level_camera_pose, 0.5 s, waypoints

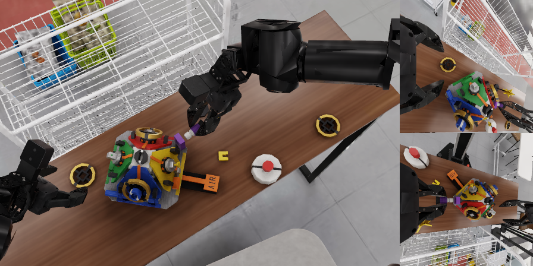R -10 947 374, -38 88 -28, -59 0 80, 21. L -309 979 256, 29 85 44, 85 -1 -53, 87. Camera 1089, 0 93 36, 100 0 0
R497737344462588472441500580021 L423745314529585544585499447087

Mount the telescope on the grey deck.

R497737343462588472441500580006 L421750315528586542582501443086
